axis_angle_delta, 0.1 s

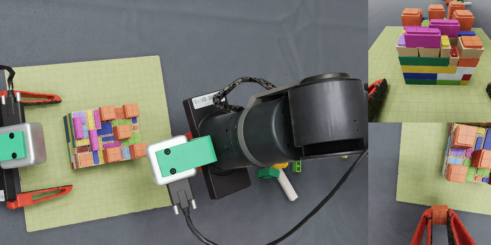R 341 -80 75, -4 19 -98, 97 26 2, 14. L 356 57 9, 10 -93 -34, -99 -11 0, 98. Camera 303 190 704, 10 -39 -91, -5 -92 39

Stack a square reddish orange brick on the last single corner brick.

right position: 3.4 1.9 1.9; rotation: 0.09 0.05 -1.00 6.6; gripper: 0.0
left position: -0.2 0.2 -0.7; rotation: 0.83 0.25 0.51 0.8
